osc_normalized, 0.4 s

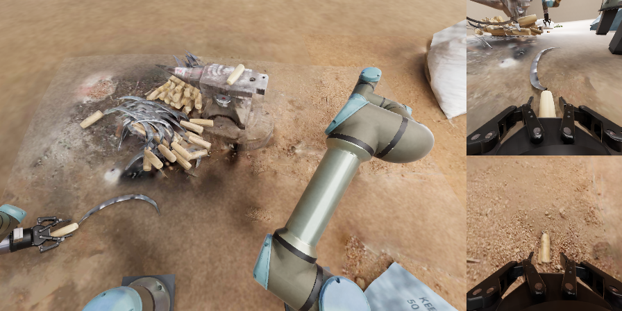R 751 -687 109, -4 -24 -97, -100 7 2, 61. L 272 676 34, 36 -72 -60, -92 -38 -11, 60. Camera 77 -4 957, 50 -4 -87, -4 -100 2

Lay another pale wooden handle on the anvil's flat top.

[-0.005, -0.074, -0.195, -0.009, 0.000, -0.021, -0.41, 0.014, -0.001, 0.241, 0.000, 0.000, 0.000, -0.37]
